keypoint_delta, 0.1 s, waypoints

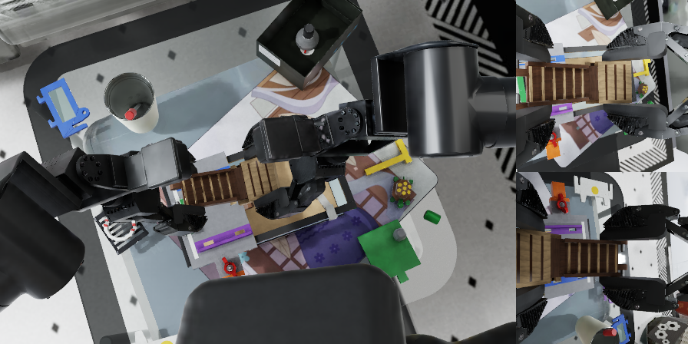R -8 916 187, -60 79 -12, -21 -1 98, 60. L -89 908 169, 54 83 12, 21 1 -98, 48. Camera 1174, 0 98 21, 100 0 0

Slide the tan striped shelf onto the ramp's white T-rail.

R500500501501501488496499516 L500499500491501544509501457
